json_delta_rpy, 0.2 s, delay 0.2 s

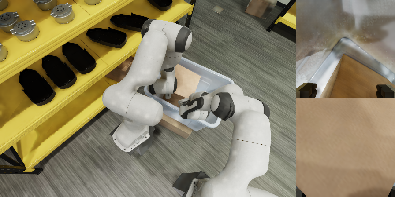R 448 157 237, 21 35 -91, 87 -49 1, 76. L 382 337 259, 2 -2 -100, 65 76 0, 74. Camera -146 26 1377, 31 29 -91, 68 -73 0

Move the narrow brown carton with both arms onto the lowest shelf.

{"right": {"position": {"x": -0.2, "y": 0.0, "z": -0.1}}, "left": {"position": {"x": 0.4, "y": -0.8, "z": -0.5}, "grip": 0.97}}
